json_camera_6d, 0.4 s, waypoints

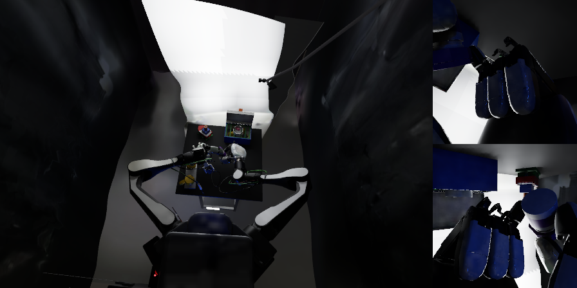R 40 62 1324, -84 -21 49, -46 76 -47, 36, tips 40 103 68, 43 41 74, 23 74 5, 38 72 -9, 49 71 -26. L 13 42 1312, 84 -34 42, -47 -9 88, 43, tips 33 -106 76, 34 -37 78, 17 -76 7, 31 -76 -4, 42 -80 -24. Camera 1272, 0 -51 -86
{"right": {"position": [0.040, 0.062, 1.324], "rotation": [0.275, 0.621, 0.734, -0.462, 0.755, -0.466], "gripper": 0.036, "thumb": [0.040, 0.103, 0.068], "index": [0.043, 0.041, 0.074], "middle": [0.023, 0.074, 0.005], "ring": [0.038, 0.072, -0.009], "little": [0.049, 0.071, -0.026]}, "left": {"position": [0.013, 0.042, 1.312], "rotation": [0.258, 0.937, 0.235, -0.472, -0.090, 0.877], "gripper": 0.043, "thumb": [0.033, -0.106, 0.076], "index": [0.034, -0.037, 0.078], "middle": [0.017, -0.076, 0.007], "ring": [0.031, -0.076, -0.004], "little": [0.042, -0.080, -0.024]}}

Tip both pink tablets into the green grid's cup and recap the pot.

{"right": {"position": [0.038, 0.060, 1.323], "rotation": [0.266, 0.614, 0.743, -0.453, 0.760, -0.466], "gripper": 0.000, "thumb": [0.040, 0.103, 0.068], "index": [0.043, 0.041, 0.074], "middle": [0.023, 0.074, 0.005], "ring": [0.038, 0.072, -0.010], "little": [0.049, 0.071, -0.026]}, "left": {"position": [0.017, 0.048, 1.314], "rotation": [0.243, 0.945, 0.220, -0.466, -0.086, 0.881], "gripper": 0.000, "thumb": [0.033, -0.106, 0.076], "index": [0.034, -0.037, 0.078], "middle": [0.017, -0.076, 0.007], "ring": [0.031, -0.076, -0.004], "little": [0.042, -0.080, -0.024]}}
